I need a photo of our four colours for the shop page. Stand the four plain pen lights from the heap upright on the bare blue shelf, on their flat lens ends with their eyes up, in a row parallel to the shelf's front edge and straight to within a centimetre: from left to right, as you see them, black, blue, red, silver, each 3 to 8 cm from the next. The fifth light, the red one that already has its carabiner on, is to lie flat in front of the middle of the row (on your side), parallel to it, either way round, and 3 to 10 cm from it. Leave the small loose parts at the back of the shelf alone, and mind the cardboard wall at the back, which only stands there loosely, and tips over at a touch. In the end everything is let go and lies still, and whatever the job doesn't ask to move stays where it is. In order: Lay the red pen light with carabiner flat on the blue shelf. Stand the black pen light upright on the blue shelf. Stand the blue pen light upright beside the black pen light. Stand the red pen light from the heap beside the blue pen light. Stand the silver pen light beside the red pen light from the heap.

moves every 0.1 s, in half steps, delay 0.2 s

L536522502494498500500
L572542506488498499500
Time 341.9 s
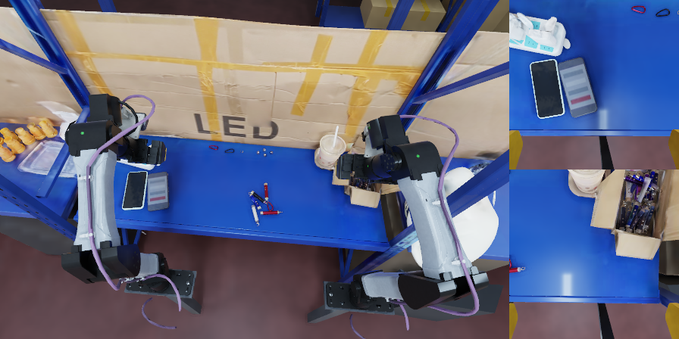C558 R575664353501589545600503492093 L423663368503587550600501491093

L607562508484496499500
L613566514484488499500
L613572520484480501485
L616576526484476501485
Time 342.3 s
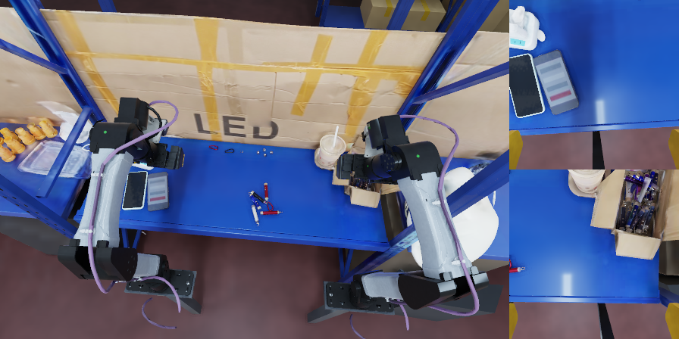C558 R575664353501589545600503492093 L437670367507590542599499485093

L618576526484476501466
L620574526484476499473
L624574526484476499460
L626570525486478499473
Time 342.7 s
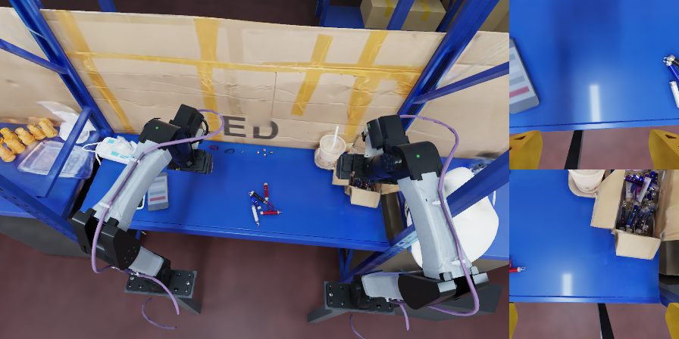C558 R575664353501589545600503492093 L459683368505595531599499487060

L632562527488480497483
L634558527488480497500
L634560525486482497500
L637566521484482497500
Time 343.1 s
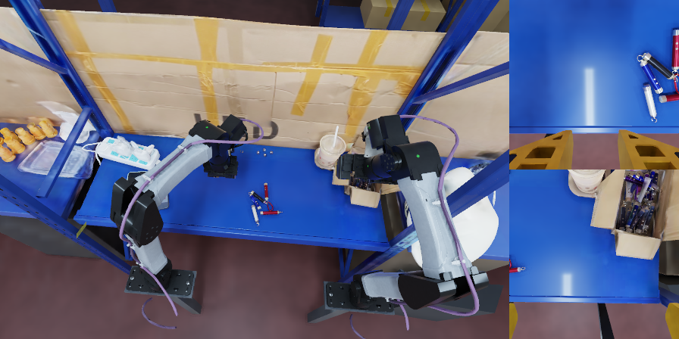C558 R575664353501589545600503492093 L480697370502598519600500492025

L627568511482484497500
L616568504480486497500
L588566495478488499500
L561564489478490503500
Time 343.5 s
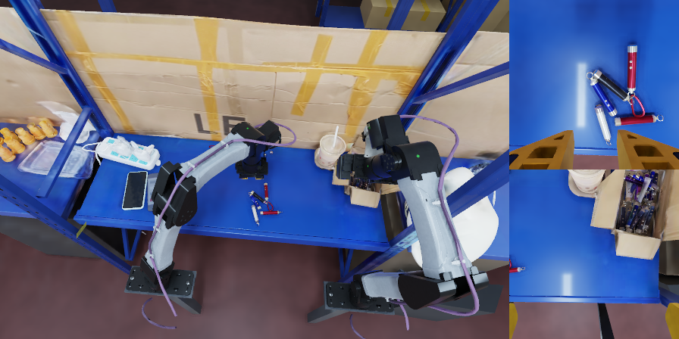C558 R575664353501589545600503492093 L503708376502599514600499497024

L525558481478492507500
L505554478480494509500
L495546478482496509500
L495544480484498509500
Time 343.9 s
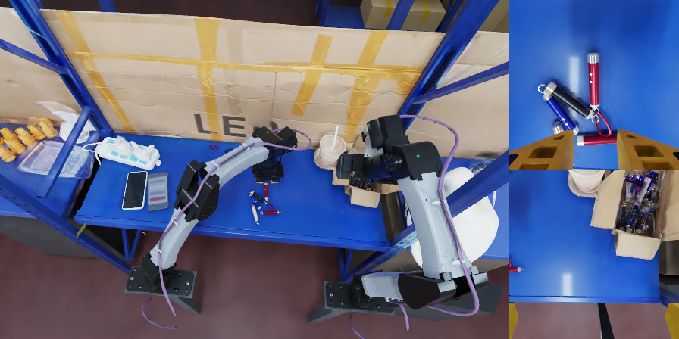C558 R575664353501589545600503492093 L514718377503600509600497501024

L493538480486498507500
L493532482486498507500
L495524482488498505500
L495522484490498505500
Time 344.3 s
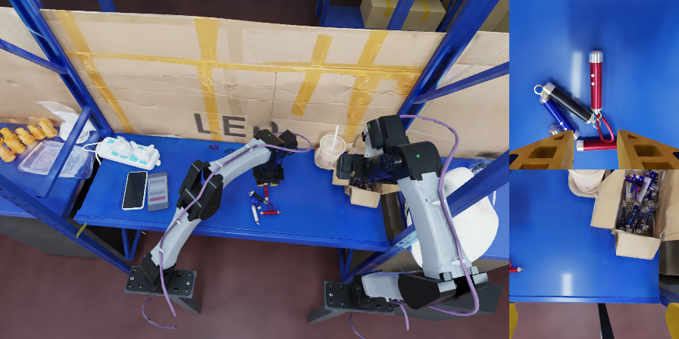C558 R575664353501589545600503492093 L514722377501600507600499502024

L495520484490498505500
L495520484490500505500
L495520484490500505500
L495520484490500505500
L495520484490500505500
L495520484490500505500
L495520486490500505500
L495516486492500504500
L493510488494500504500
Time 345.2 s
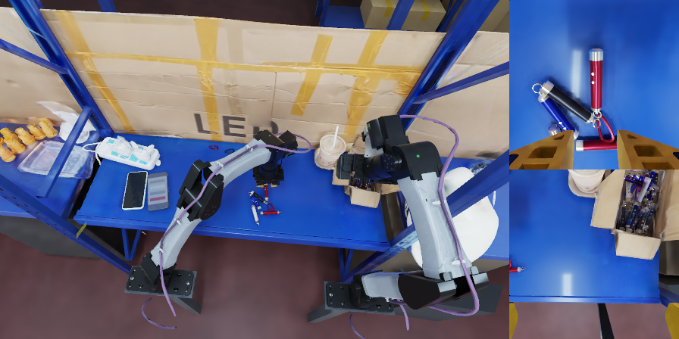C558 R575664353501589545600503492093 L514723376500600505600499502024

L493502490
L496500492
L496500492
L496500492
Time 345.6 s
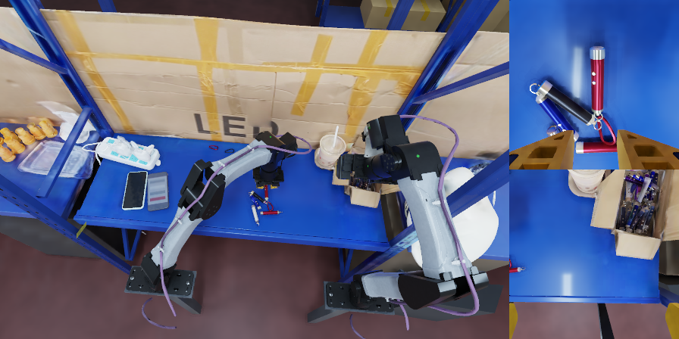C558 R575664353501589545600503492093 L514724376500600504600500502024

L496500492
L496500492
L496500492
L494500492
L496500494
L496498496
L496498498
hold
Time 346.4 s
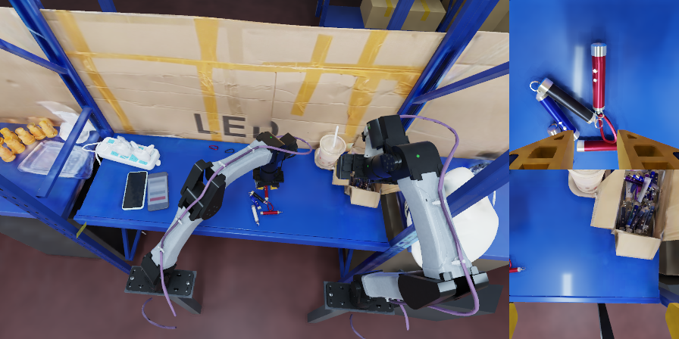C558 R575664353501589545600503492093 L513725375499600503600501502024

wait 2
L504512506500498498500
L513528515504498496500
L515540519
L519550523506500496500
L519550523506500496500
L517548523508500494500
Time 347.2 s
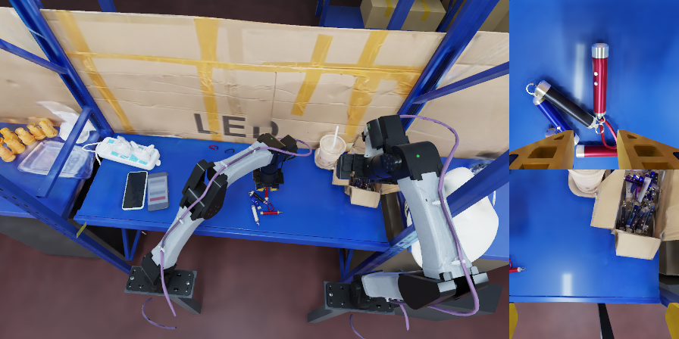C558 R575664353501589545600503492093 L514728375498600501600502502024

L515542519508500494500
L513538519508500494500
L515534521510500493500
L513532519508500494500
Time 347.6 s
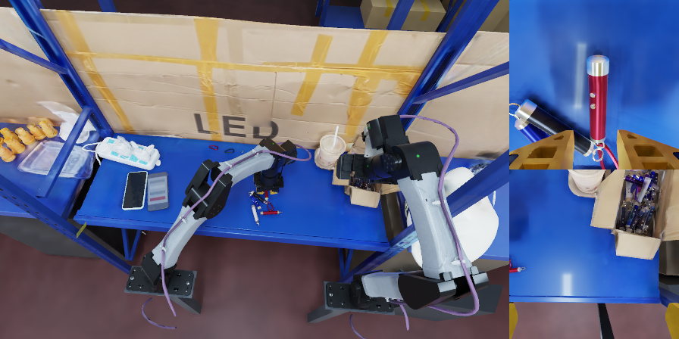C558 R575664353501589545600503492093 L514735375497600501600503502024

L513528517508500494500
L513526517508500494500
L507516512506500496500
L502508508504500498500
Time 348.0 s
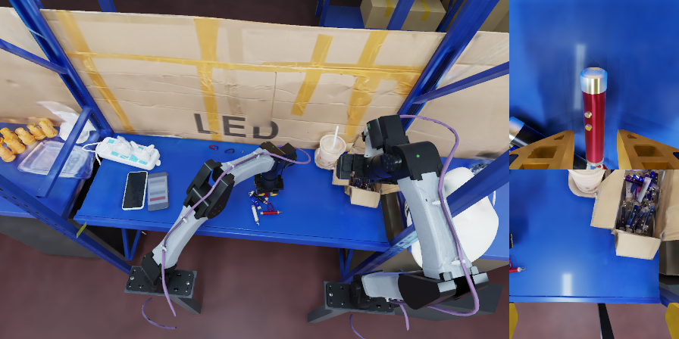C558 R575664353501589545600503492093 L514739376498600501600502502024

L502504508
L502504508
L502504508
L502504508
L502504508
L502504508
L502504508
L500504506
L500504504
L500504504
L500504504
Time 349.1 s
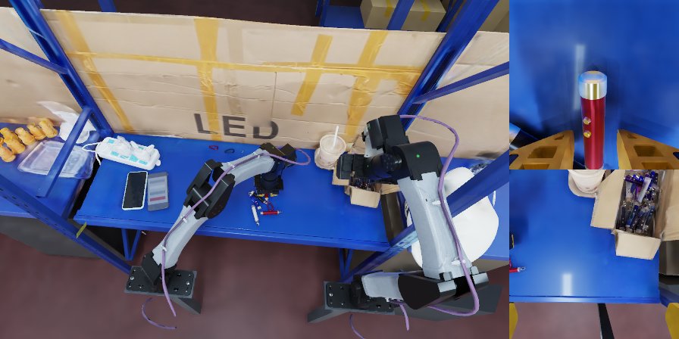C558 R575664353501589545600503492093 L515740376498600501600502502024

L500504504
L500504504
L500504504
L500504504
L500504504
L500504504
L500502502502500500476
L500500500500500500476
L496500500500500502489
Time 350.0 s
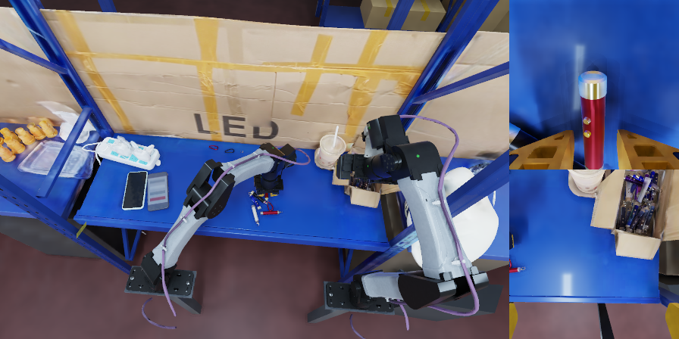C558 R575664353501589545600503492093 L515740376499600502600501502018

L496500500500500502490
L496500500500500502490
L496500500
L496500500
L496500500
L496500500
L496500500
L496500500
L496500500
L496500500
L496500500
L496500500
L496500500
L496500500
L496478500500504502490
L496458500500506502490
L494440498500512502490
L494424502500518500490
L482424503502530500490
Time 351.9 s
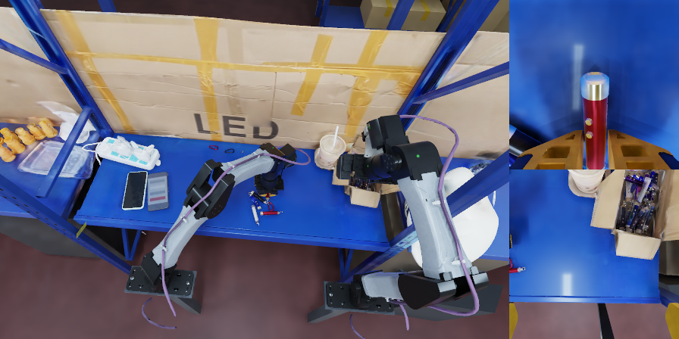C558 R575664353501589545600503492093 L515739376499600501600501502011

L472426503502540498490
L452434505504556498490
L436432509504568496490
L427434512506580494490
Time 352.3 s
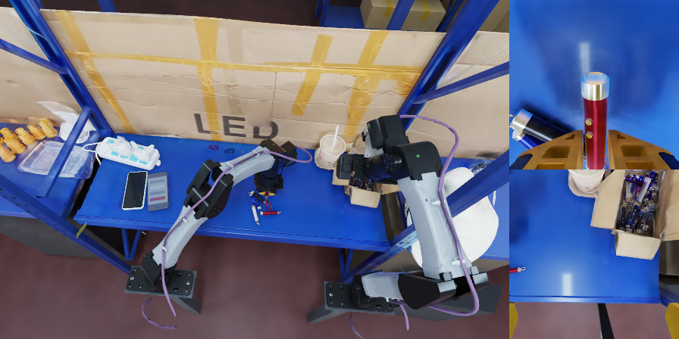C558 R575664353501589545600503492093 L513736375497600499599503488012

L433436520509586489490
L437444521511590487490
L443448527513594485490
L446452531515594483490
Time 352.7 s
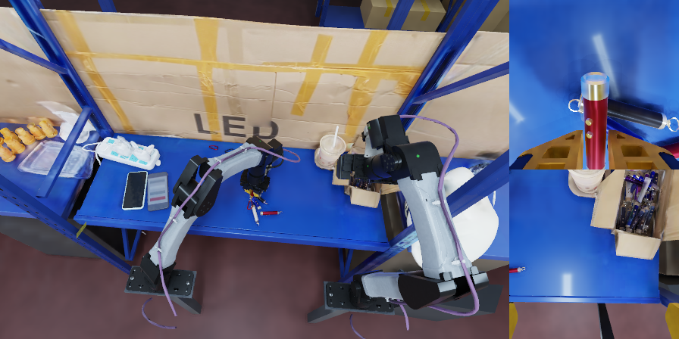C558 R575664353501589545600503492093 L500733373494600495590503456012

L444452533515596485490
L444452533515596485490
L444452533515596485490
L444454531515596485490
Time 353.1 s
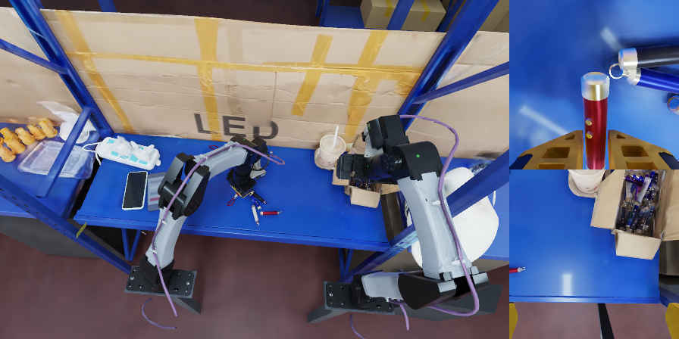C558 R575664353501589545600503492093 L489732373496600494564498423012

L441456529515596487490
L447464529515590487490
L453470529515582487490
L469484526515566489490
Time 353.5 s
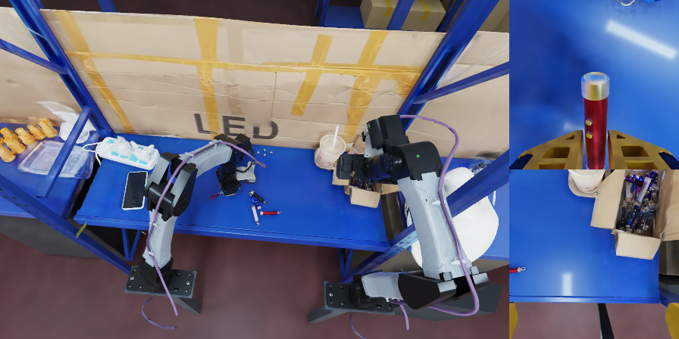C558 R575664353501589545600503492093 L477732373497600494526495404012

L479494525515554489490
L493502526517536489490
L503506528517524489490
L508500530517512489490
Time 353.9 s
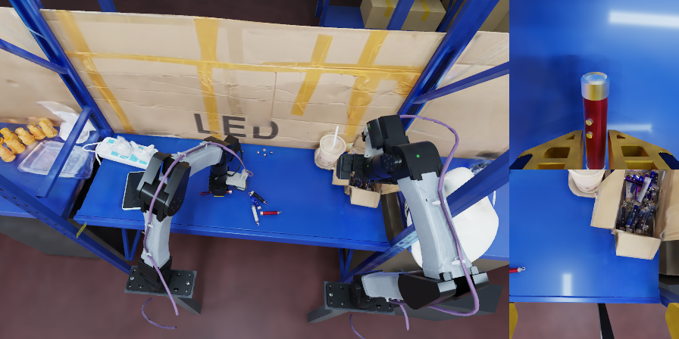C558 R575664353501589545600503492093 L470735373497600494497494400012

L510496530516508491490
L507494528514504491490
L507496524512504493490
L505500520510502493490
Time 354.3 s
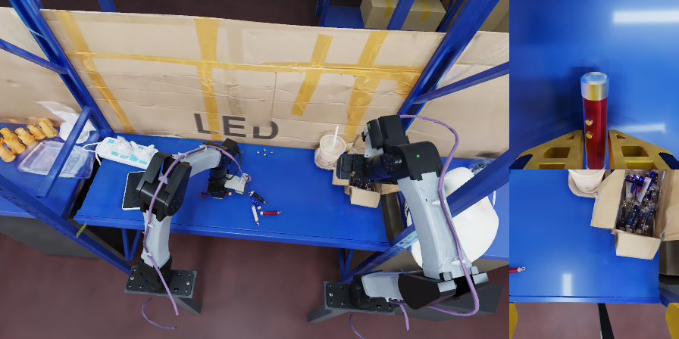C558 R575664353501589545600503492093 L470739374499600497490497401012

L503502518510502495490
L505502516508502496490
L505502512506502496490
L506498508
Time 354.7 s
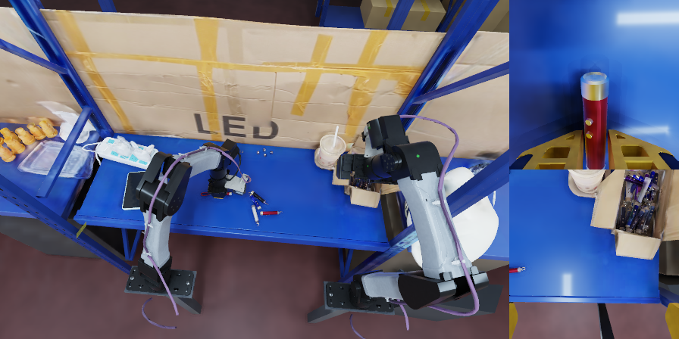C558 R575664353501589545600503492093 L470740375500600498490498401012

L508494504504500498490
L508494506
L506494506
L504494506
L506494506
L506494506
L506494506
L506494506
L506494506
L504494506
L504494506
L504494506
L504494506
L504494506
L507490510506500496519
L507484512506500496519
L507484512506500496516
L506484508
L514448507508506500500
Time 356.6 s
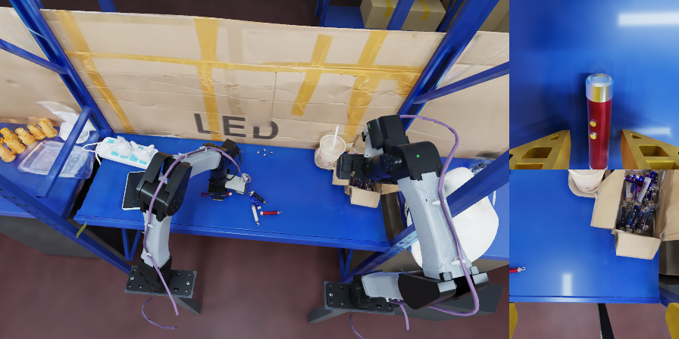C558 R575664353501589545600503492093 L470740375500600499490499400029

L524414507512512501500
L554398499513526509500
L578390492513536515500
L603406477511548525494
